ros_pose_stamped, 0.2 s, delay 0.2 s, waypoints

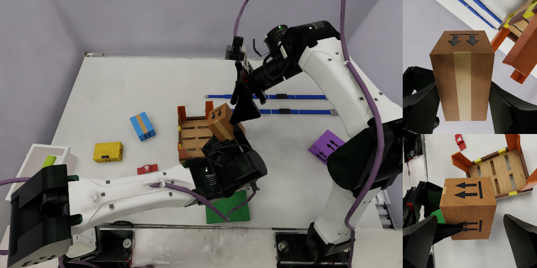R 332 -76 226, -17 80 -57, 91 -10 -40, 91. L 280 -62 176, 77 -24 -59, -18 80 -57, 60. Camera 9 3 706, 45 1 -89, 2 -100 -1
right_pose: {position: {x: 0.3322, y: -0.0763, z: 0.2262}, orientation: {x: -0.716, y: -0.523, z: -0.190, w: 0.422}}
right_gripper: {position: 0.0910}
left_pose: {position: {x: 0.2796, y: -0.0617, z: 0.1762}, orientation: {x: -0.210, y: 0.866, z: -0.232, w: 0.391}}
left_gripper: {position: 0.0595}

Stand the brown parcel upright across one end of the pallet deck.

right_pose: {position: {x: 0.3308, y: -0.0754, z: 0.2270}, orientation: {x: -0.716, y: -0.522, z: -0.190, w: 0.423}}
right_gripper: {position: 0.0922}
left_pose: {position: {x: 0.2796, y: -0.0617, z: 0.1782}, orientation: {x: -0.212, y: 0.864, z: -0.233, w: 0.392}}
left_gripper: {position: 0.0495}
